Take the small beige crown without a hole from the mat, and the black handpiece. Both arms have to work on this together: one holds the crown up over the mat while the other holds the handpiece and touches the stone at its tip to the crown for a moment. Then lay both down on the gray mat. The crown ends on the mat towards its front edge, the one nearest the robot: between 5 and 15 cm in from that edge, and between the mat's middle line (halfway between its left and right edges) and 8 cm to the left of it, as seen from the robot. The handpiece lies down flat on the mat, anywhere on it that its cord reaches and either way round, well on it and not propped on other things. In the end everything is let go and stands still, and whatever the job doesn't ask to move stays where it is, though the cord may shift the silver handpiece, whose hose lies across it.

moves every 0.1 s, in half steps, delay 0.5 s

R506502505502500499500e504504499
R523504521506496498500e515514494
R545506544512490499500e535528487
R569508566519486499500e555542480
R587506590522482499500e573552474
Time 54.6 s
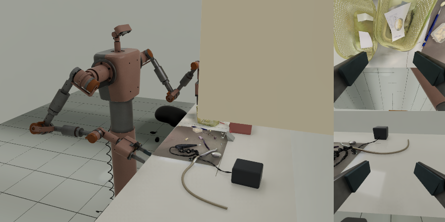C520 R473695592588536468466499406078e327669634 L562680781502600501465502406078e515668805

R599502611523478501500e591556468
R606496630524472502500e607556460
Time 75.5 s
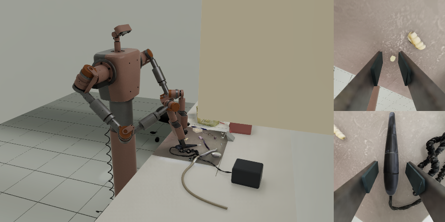C520 R525710662532594509529500404048e443669604 L524712702500600501525501403026e511665777

R500482500 L499482498
R503494500 L500494497
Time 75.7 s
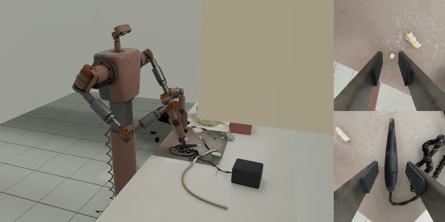C520 R525707662532594509529500404048e444668604 L524709702500600501525501403026e511664776

hold
hold
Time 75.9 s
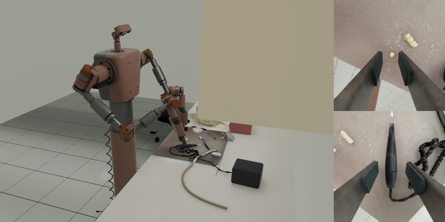C520 R525705662532594509529500404048e445667604 L524706702500600501525501403026e512663776

hold
hold
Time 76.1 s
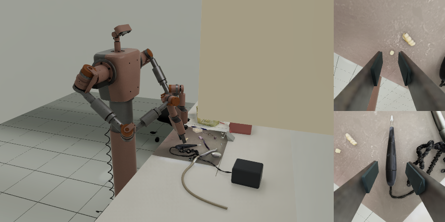C520 R525703662532594509529500404048e446666604 L524704702500600501525501403026e512663775

hold
hold
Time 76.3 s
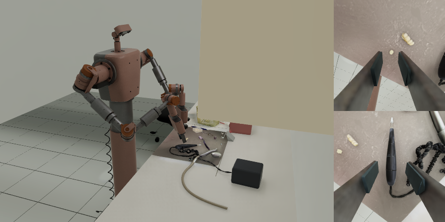C520 R525702662533594509529500404048e446666604 L524704702500600500525500403026e512663775

hold
hold
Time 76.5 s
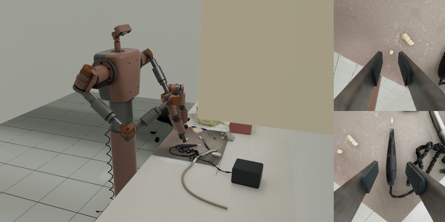C520 R525702662533594509529500404048e446666604 L524704702500600500525500403026e512663775

hold
hold
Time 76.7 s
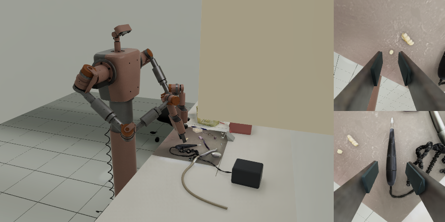C520 R525702662533594509529500404048e446666604 L524704702500600500525500403026e512663775

hold
hold
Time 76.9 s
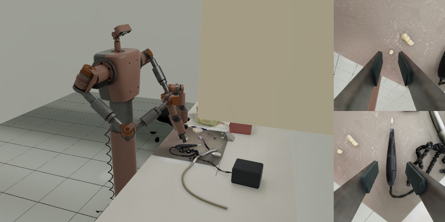C520 R525702662533594509529500404048e446666604 L524704702500600500525500403026e512663775

hold
hold
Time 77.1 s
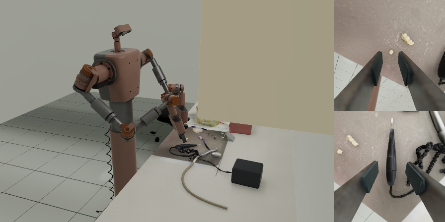C520 R525702662533594509529500404048e446666604 L524704702500600500525500403026e512662775

done
